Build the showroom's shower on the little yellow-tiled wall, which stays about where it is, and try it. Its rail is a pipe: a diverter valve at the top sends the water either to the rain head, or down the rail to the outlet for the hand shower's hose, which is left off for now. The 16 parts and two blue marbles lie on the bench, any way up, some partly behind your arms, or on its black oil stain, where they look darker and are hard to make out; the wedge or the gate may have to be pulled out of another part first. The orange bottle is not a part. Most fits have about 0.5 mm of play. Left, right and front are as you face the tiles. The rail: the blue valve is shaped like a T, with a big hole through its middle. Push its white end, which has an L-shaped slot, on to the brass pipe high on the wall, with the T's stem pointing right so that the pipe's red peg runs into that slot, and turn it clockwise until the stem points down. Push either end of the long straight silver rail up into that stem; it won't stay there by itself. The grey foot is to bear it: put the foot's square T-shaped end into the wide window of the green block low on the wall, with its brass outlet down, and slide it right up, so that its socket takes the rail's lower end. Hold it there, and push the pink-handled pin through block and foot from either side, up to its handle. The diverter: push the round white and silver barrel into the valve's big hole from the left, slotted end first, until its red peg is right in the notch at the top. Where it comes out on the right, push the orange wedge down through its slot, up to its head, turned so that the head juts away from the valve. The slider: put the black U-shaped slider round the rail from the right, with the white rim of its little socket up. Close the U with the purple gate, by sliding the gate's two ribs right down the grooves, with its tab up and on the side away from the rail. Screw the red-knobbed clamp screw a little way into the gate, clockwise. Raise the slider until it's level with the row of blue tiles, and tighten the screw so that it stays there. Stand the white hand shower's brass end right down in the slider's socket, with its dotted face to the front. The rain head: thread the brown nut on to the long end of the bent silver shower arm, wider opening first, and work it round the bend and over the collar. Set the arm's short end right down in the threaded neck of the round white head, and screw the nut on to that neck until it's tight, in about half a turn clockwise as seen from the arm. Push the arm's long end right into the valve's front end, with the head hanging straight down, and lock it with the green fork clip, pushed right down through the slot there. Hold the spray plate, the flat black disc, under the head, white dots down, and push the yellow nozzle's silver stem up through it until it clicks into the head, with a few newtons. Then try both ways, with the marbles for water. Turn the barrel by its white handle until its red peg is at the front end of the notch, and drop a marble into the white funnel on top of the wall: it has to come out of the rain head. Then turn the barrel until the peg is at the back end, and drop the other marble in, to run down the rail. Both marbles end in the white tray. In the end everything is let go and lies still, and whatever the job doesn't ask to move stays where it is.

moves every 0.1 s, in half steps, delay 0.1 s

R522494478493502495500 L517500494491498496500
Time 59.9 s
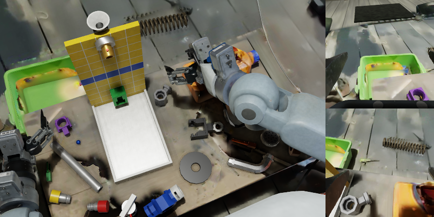C568 R511714375457562566585502553102e625672284 L415710335478528593597502523101e458700179

R540488458484504491500 L536498486482498491500
R545478451484504491500e539444511 L548484487482500491500e482498502
R546474454485506490500e541432521 L545482485482498491500e471498503
R547474452485504488500 L545484484481498493500
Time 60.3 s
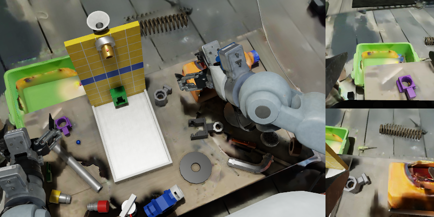C568 R519712366464571560587503549102e629667285 L421711332478542588597499525101e455699179

R540474449485502490500 L545484485483500493500
R545474451485504490500 L542486480480502496500e308432516
R545472451485506490500e531418519 L546486477479502494500e347436538
R544472453485506490500e532408523 L543480478480502496500
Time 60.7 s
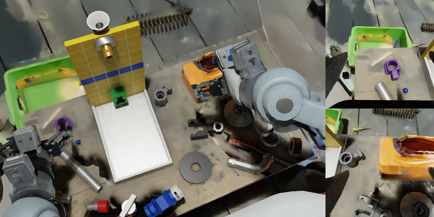C568 R529708355472581551589502545102e635656287 L429710327480556580596495528101e428691181

R546472454485502488500 L539478477483500495500
R543474452485502488500 L539478477481500493500
R544472455487502489500 L536480475481498493500e448474559
R541468456488500491500e522418494 L537474472481498494500e463484567
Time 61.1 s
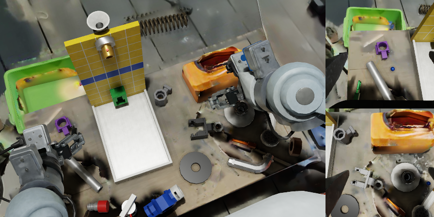C568 R539704345481589541591500542102e640640289 L437708321482570570595494530101e413685192

R546466456489500489500e522414489 L545472464477498493500
R534476468493500491500 L536472475485498494500
R519484480496500494500 L537470476487498495500e366344599
R514490482495500496500 L535474460480496496500e338266625
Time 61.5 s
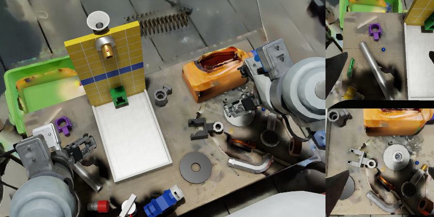C568 R546699337487593534591498542102e643628287 L446704314486580558594492533101e405678206

R511488487e506472491 L521472459480496503500e382274617
R506492496e505478493 L514474458481494503500e434314596
L510476465486494503500e465358572
L508478480492498503500
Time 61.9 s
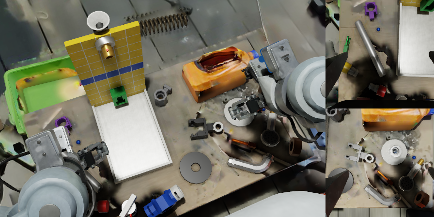C568 R548697335488594533591497542102e644624286 L452700306487588546592494538101e385644225

L513486484495500502500
L514488486496500500500e498448532
L509490488e499452523
L506492491497500501500
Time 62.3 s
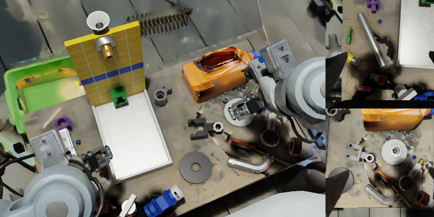C568 R548697335488594533591497542102e644624286 L455698302486590542592496539101e384631232

L509494488
L510494491496498500500e504466523
L511492489e503456525
L503492497
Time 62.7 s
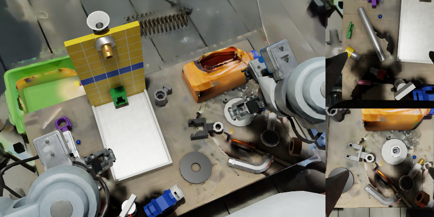C568 R548697335488594533591497542102e644624286 L456697300486591539591497540101e384626235

hold
Le502486505
Le502488505
hold
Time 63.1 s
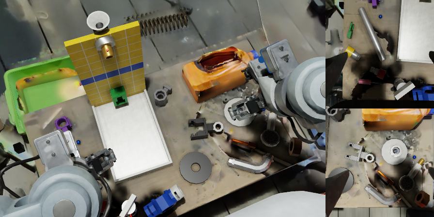C568 R548697335488594533591497542102e644624286 L456696300485591539591498540101e384622236

hold
hold
L522520511500514500500
L540542524503528499500
L526538515500520500500
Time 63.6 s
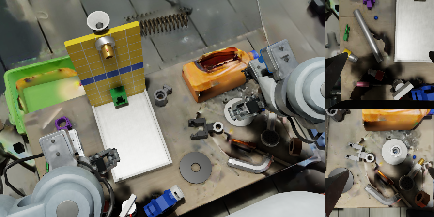C568 R548697335488594533591497542102e644624286 L460698302488590542594497533101e385622238

L523538507498520499460e503484510
L537542515503530497460e503484510
L535546510506534500466
L537546500504534500485
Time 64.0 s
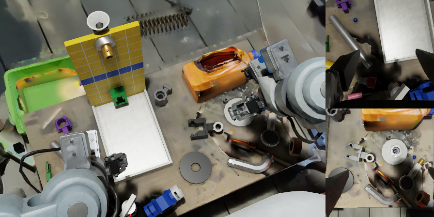C568 R548697335488594533591497542102e644624286 L467706305498589546599495514068e385622239

L539546490505534498495
L535542488507532499500
L534540479505532498500
L537534478505532498500
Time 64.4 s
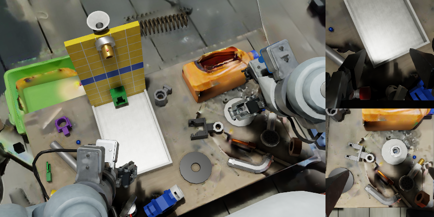C568 R548697335488594533591497542102e644624286 L476713305512586550599494487058e385625238

L532532474505532498500
L533530472507532499500
L527528470507532499500e492516467
L528528468508532497500e493516465
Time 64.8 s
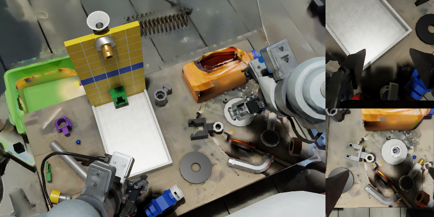C568 R548697335488594533591497542102e644624286 L484718301526582551592494462058e384627234

L523526468508530497500
L524526467505532498500
L523524468507532499500
L520522471509530499500
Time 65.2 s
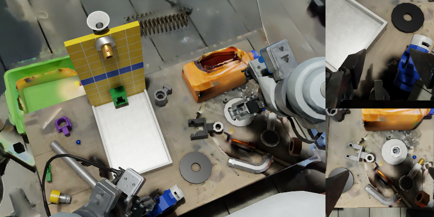C568 R548697335488594533591497542102e644624286 L491722294541577548580495440058e382628229

L507514483503516499500
L505512487503514499500e497502486
L510510487507520499500e497504486
L509514482505520498500
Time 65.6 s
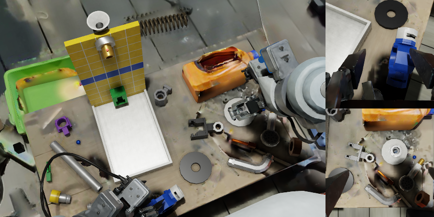C568 R548697335488594533591497542102e644624286 L495724290550575544569497427058e382628227

L506514485503514499500
L502510490503512499500
L506508491503512499500
L502508494504510500500
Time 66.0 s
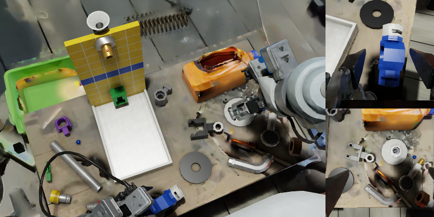C568 R548697335488594533591497542102e644624286 L498726286556573540559498420058e382628227

L501506496503508499500
L502506494502506501500
L501506496504508501500
L501504496503506499500
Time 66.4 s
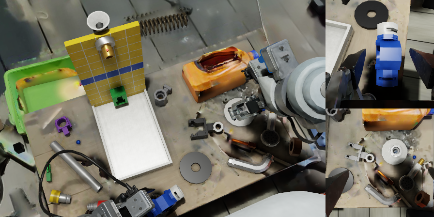C568 R548697335488594533591497542102e644624286 L499726285559571538554499416058e382627227

L497504501
L495504502
L495502502
L495502502
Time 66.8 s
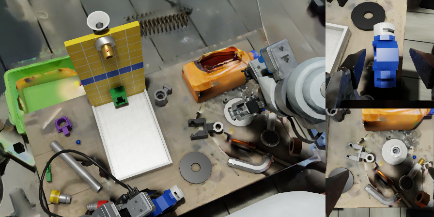C568 R548697335488594533591497542102e644624286 L499727285560571537552500415058e382628228

L497502503
L497502503
L495502502
L495502502
L497502503
L497502503
L497502503
L495502502
L505514509
L513526516
L519530516499498502500
L516528515
L516522509
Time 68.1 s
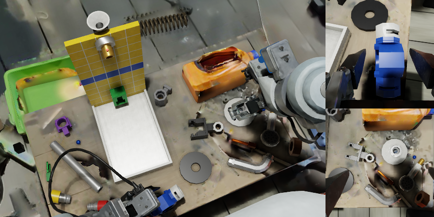C568 R548697335488594533591497542102e644624286 L502731287559571538553500415058e384631233

L512518509
L508512507
L504508506
L502506505502500501460
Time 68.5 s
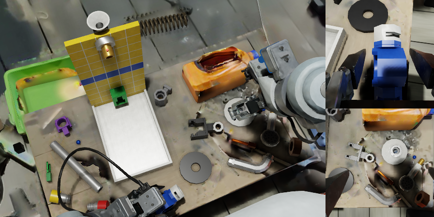C568 R548697335488594533591497542102e644624286 L504734288559571537553500415058e386634237

L501502503503500499460
L500502500501500498460
L498504499500500500463
L497502501499500502463
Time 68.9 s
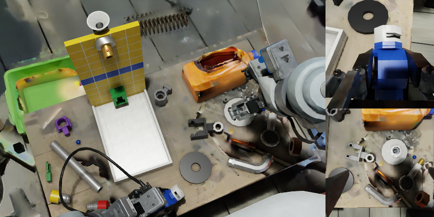C568 R548697335488594533591497542102e644624286 L505734289560571538553501415038e386634238

L497502501499500502463
L497486501
L498468499
L500458500e491488475
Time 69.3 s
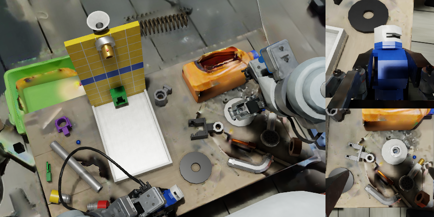C568 R548697335488594533591497542102e644624286 L505733289559572538553501415038e386633237

L502460501e491490475
L501472503
L502480501
L500490500
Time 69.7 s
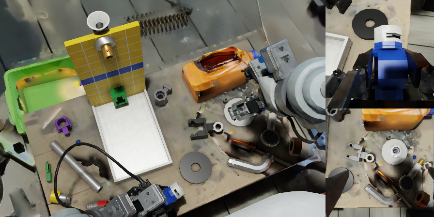C568 R548697335488594533591497542102e644624286 L505727289559571538553501415038e384631234

L500494500
hold
hold
L500478517495492485490
L499460534490484472490
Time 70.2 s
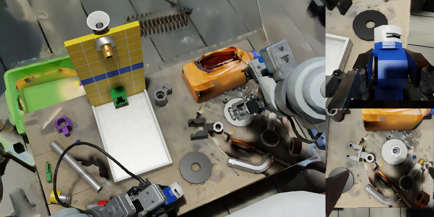C568 R548697335488594533591497542102e644624286 L505725289560570537554499416038e384631233

L486458551490482470490
L484458552490482472490
L477458553490482472490
L477456553490482470490
